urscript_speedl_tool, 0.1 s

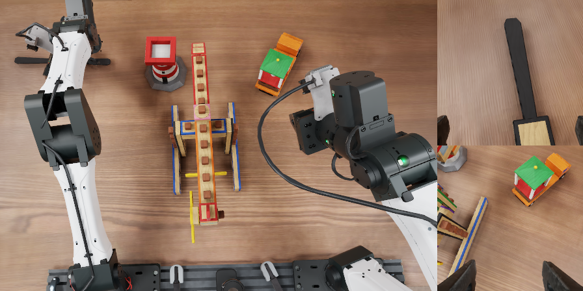R 166 620 266, -23 77 60, 93 0 36, 49. L -417 844 508, -71 69 14, 16 -3 99, 93. Camera 885, 1 95 31, 100 -1 0

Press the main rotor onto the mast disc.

speedl(in_tool([0.000, 0.000, 0.000, 0.00, 0.00, 0.00]), a=5) # right
rq_move(121) # right
speedl(in_tool([-0.011, -0.005, 0.029, 0.00, 0.00, 0.00]), a=5) # left
rq_move(1) # left
